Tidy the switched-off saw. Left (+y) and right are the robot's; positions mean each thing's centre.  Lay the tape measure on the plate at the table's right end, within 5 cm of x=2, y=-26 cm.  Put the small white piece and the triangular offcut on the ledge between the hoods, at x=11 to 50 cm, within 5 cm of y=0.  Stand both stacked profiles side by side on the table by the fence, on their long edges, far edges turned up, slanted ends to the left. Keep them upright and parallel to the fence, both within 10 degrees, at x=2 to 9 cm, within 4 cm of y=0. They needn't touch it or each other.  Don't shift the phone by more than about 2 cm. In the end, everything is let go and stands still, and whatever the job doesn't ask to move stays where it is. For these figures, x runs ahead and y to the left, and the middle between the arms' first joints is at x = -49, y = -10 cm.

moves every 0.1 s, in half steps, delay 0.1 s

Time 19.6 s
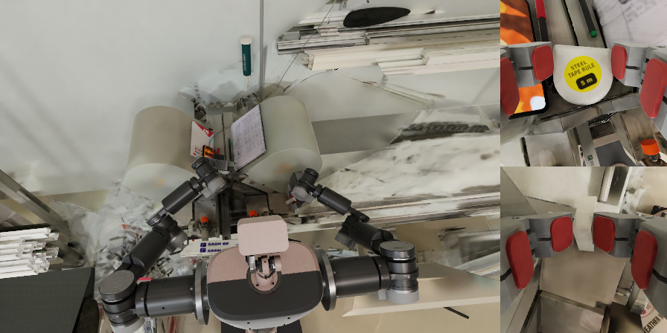C556 R547857435492597522523523406016e594767367 L464803457514583554597499476057e415743360

R503490495 L500478500504504499500
R504480493 L501476502
R512464491502498499500 L501472502504504499500
R515452488502496499500 L502468499504504499500
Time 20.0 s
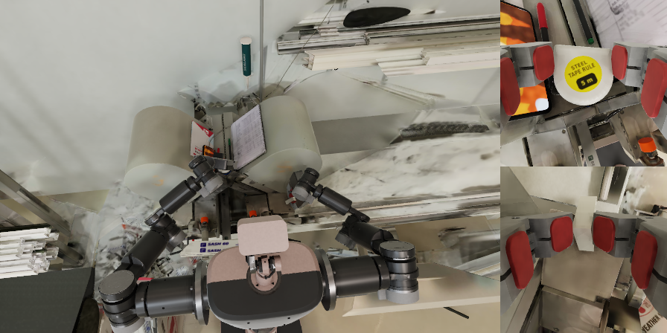C556 R548852434492597523524524406016e596767367 L464798457516582555596499473057e413742360

R520452490505484497500 L500462500504506499500
R530458490509472494500 L502454499506508498500
R533460491509468494500 L502454491506506498500
R533462491510466491500 L504456482504504499500
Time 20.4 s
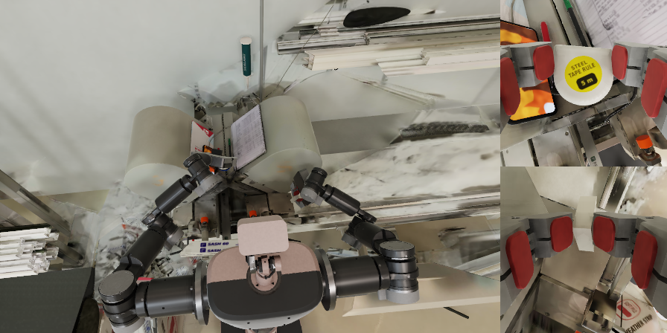C556 R553844432492596526538527411016e602768367 L464790457519580557595500469057e411741361

R533464493510466491500 L507456473504504499500
R533466491510466491500 L508456467504506499500
R535464493510468491500 L509462464
R535464491508468492500e535500493 L509466463502504499500
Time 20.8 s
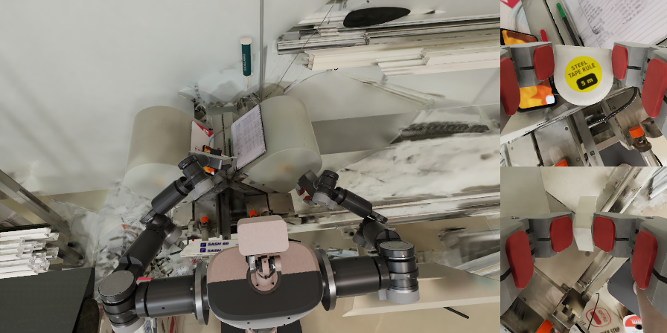C556 R560836430491595531561530427016e611767366 L465781450521578558594500466057e410740361

R535464493508468492500e535500491 L508468461
R533466491510468491500 L508470461499502498500
R523476494507478494500 L506480476
R516486498503488497500 L505488488502502499500
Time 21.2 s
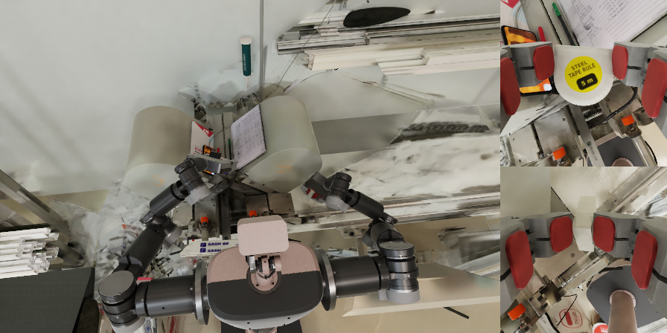C556 R566829428489593535578529445016e619766365 L467775443523578558593500464057e410739361

R510490499503490497500 L502494493
R508492498501492498500 L500498494
R508494498501494498500 L502496493
R506494498501494498500 L501496496
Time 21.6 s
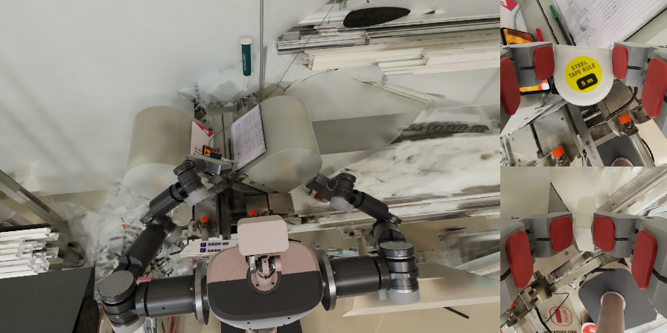C556 R568827427488593535583529452016e622765365 L467773441523578559593500463057e410739361

R506494498502494499500 L501496496
R506494500502496499500 L501496496
R506496498501496498500e497504497 L501498498
R504498499e495506497 L501498498
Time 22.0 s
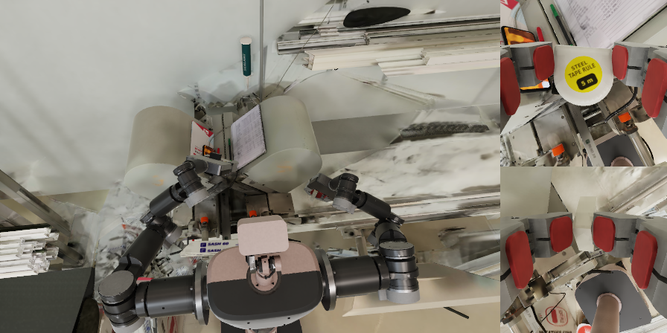C556 R570826427488593536585528455016e624765364 L467773440523578559593500464057e410739361

R505492497502492499500 L503492489
R514484496503486497500 L504486482500502500500
R510490499501492498500 L503492489
Le508506498
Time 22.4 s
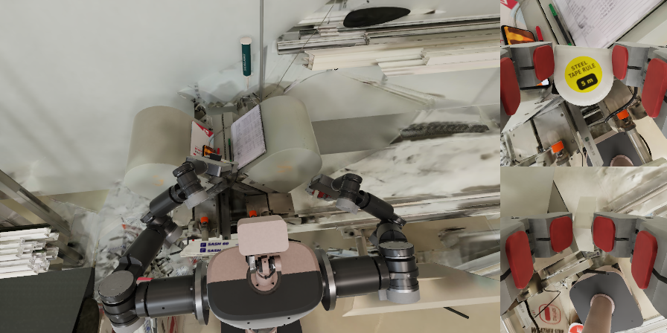C556 R571824427487592536588527461016e626765364 L468771438523578558593500463057e411739361

Le508506498
hold
hold
hold
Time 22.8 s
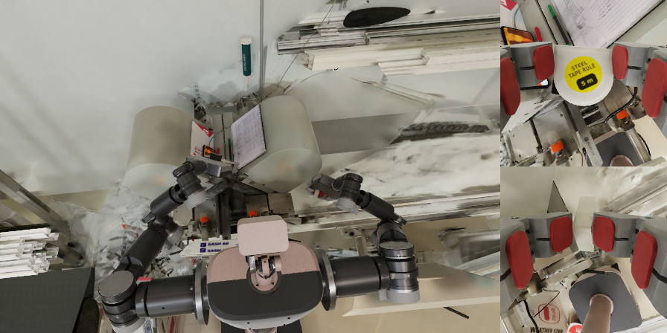C556 R571824427487592536588527462016e626765364 L468771437524578558593500463057e412739361

R499500498502496499500 L507508496500502500500
R500500500503494497500 L514516490502504499500
R502500499501492498500 L517516487
R500500500502492499500 L517518487499504498500
R502500499503492497500 L518518489501506498500
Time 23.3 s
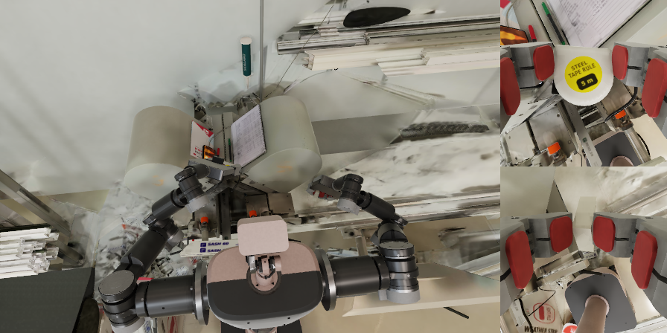C556 R572824427487592537590527466016e627764363 L472774435526577558592499460057e412743360

R499500498501492498500 L518518489
R500500500501492498500 L518520489500504500500
R500500500501492498500 L516516490
R500500500502492499500 L516516490502504499500
